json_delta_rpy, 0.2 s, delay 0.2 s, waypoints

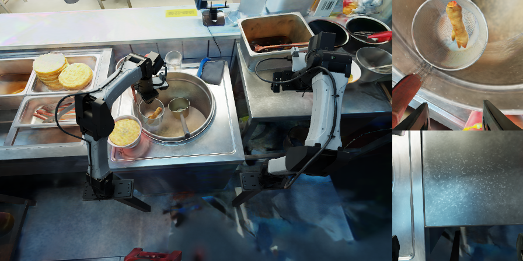R 273 -386 386, 45 2 -89, -3 -100 -4, 98. L 379 167 217, 15 18 -97, -81 -54 -22, 45. Camera -188 -34 968, 46 -2 -89, -6 -100 -1

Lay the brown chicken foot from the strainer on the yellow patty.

{"right": {"position": {"x": 0.0, "y": 0.1, "z": 0.1}}, "left": {"position": {"x": 32.7, "y": -9.1, "z": -50.5}, "rotation": {"roll": -3.5, "pitch": 5.8, "yaw": 3.6}}}
